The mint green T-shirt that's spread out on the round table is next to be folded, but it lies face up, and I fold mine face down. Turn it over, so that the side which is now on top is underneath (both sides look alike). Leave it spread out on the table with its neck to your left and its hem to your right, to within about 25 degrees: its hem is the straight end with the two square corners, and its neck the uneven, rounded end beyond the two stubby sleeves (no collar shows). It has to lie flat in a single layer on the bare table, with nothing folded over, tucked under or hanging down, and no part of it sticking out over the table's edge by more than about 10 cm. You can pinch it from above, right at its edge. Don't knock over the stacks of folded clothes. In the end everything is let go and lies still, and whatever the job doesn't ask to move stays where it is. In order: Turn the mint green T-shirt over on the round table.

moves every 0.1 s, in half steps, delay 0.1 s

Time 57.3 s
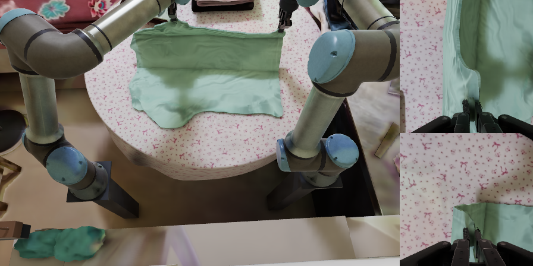C566 R584731474500600496504496400009 L473714472501600498504498400009

R502502501
hold
hold
hold
hold
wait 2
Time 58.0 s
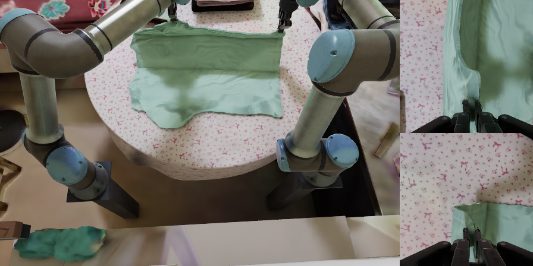C566 R584732475500600496504496400009 L473715472501600498504498400009

hold
hold
hold
hold
hold
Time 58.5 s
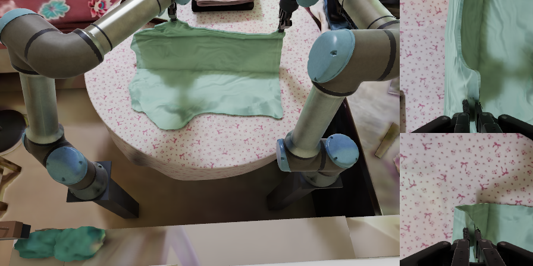C566 R584732475500600496504496400009 L473715472501600498504498400009

hold
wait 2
R508508506 L506508500
R515516510 L515516502
R521524515 L520522505501502502490
R520526513502500499491 L522524504
